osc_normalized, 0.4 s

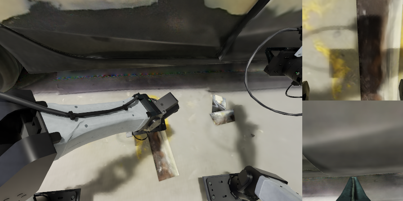R 358 -397 386, 94 -1 -34, -2 -100 -3, 0. L 237 -14 116, 21 2 -98, 13 -99 0, 98. Camera 57 2 670, 47 -8 -88, -8 -100 5

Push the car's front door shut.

[0.094, -0.035, -0.007, 0.003, -0.060, -0.003, 1.00, -0.020, -0.189, -0.179, 0.002, 0.031, 0.016, -1.00]
